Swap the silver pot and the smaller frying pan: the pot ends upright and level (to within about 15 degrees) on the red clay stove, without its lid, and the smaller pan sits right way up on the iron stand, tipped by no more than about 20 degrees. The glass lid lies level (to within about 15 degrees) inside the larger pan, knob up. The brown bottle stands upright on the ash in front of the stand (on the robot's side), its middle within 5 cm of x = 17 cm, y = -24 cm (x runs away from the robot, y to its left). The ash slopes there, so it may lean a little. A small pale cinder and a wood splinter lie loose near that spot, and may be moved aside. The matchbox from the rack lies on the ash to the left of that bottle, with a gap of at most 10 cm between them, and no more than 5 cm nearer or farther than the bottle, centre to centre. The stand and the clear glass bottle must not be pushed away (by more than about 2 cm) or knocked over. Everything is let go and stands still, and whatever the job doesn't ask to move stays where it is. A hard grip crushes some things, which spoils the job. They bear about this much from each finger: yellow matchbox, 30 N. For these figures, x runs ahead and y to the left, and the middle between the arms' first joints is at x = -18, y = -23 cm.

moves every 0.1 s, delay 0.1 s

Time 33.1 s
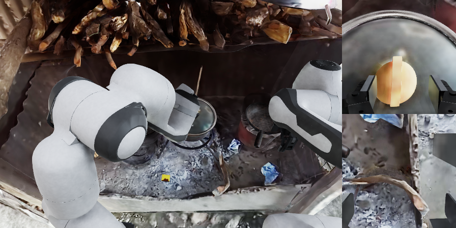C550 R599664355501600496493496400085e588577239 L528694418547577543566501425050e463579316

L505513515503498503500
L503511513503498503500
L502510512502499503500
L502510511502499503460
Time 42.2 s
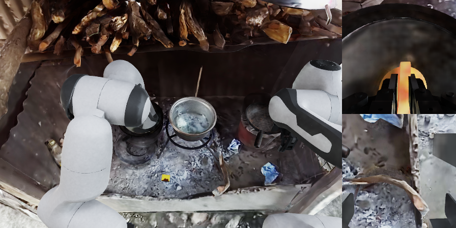C550 R599664355501600496493496400085e588577239 L458727443520578559595500469010e459594341

L503509503503501499490
L503506503
L504505503
L504504503
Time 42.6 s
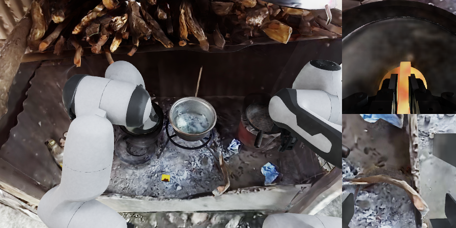C550 R599664355501600496493496400085e588577239 L457728443520578559595500469010e460595342

L505503503
L505503503
L505503503
L504503503
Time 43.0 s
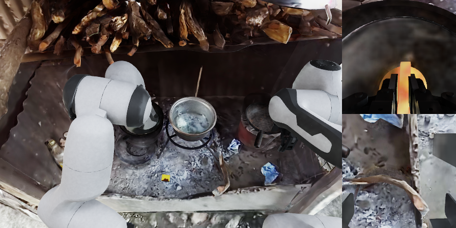C550 R599664355501600496493496400085e588577239 L457728443520578560595500469010e460595342

L505502503
L505502503
R504496495 L505502503501501499525
R508491491 L505502503501501499525
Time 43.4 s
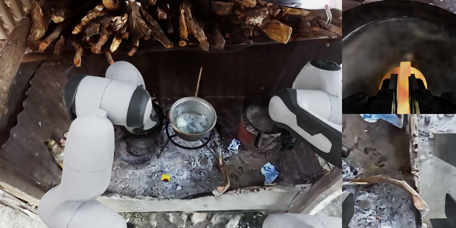C550 R599664355501600496493496400085e588577239 L457728443520578560595500469010e460595342

R514483483 L503495497501501499525
R521475477 L500488490501501499516
R525469473 L498478478500502500505
R528467471503499499500 L497467468
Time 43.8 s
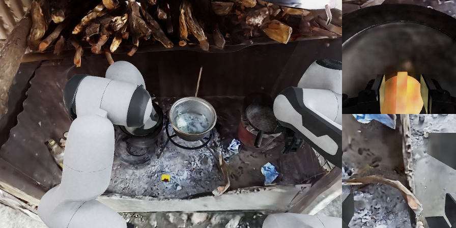C550 R602661349499600494492494400085e588579235 L458728444520577560595500468035e459594341

R523473477503499498500 L497465465500503500500
R521476479502499498500 L505462457499507500530
R520479480502499498500 L512462452498510501530
R521480481 L517464449497512501529
